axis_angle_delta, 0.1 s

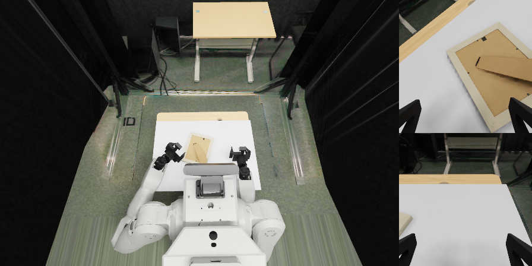R 443 -239 169, 92 0 -38, -1 -100 0, 89. L 443 167 174, 64 -49 -60, -70 -70 -18, 89. Camera 6 40 1399, 41 -1 -91, -1 -100 0

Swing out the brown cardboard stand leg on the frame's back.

right position: -0.1 -0.2 -0.3; rotation: -0.52 -0.05 -0.85 0.1; gripper: 8.9
left position: -0.4 -2.9 -0.9; rotation: 0.47 0.16 -0.87 22.8
